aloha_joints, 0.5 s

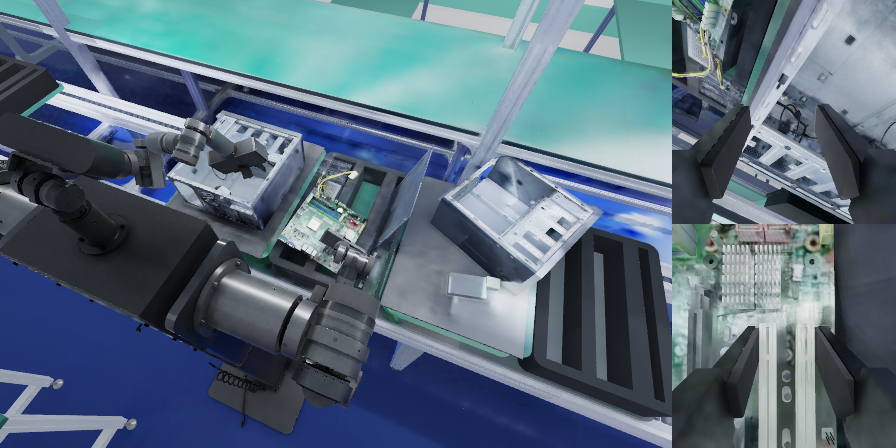R joints 96 -93 -86 -112 7 84 8, 421 -259 125, 55 14 -83, -12 -96 -24, 29. L joints -139 -95 165 -111 -27 115 60, 460 73 336, 41 -10 -91, -44 85 -29, 36. Camera -98 -430 1130, 49 19 -85, 37 -93 0
[-2.433, -1.658, 2.883, -1.946, -0.467, 2.001, 1.050, 0.45, 1.668, -1.616, -1.510, -1.946, 0.126, 1.468, 0.146, 0.36]

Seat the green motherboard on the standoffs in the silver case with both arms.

[-2.062, -1.938, 2.890, -1.757, 0.120, 1.868, 1.875, 0.45, 1.642, -1.615, -1.555, -2.076, 0.045, 1.549, 0.199, 0.00]
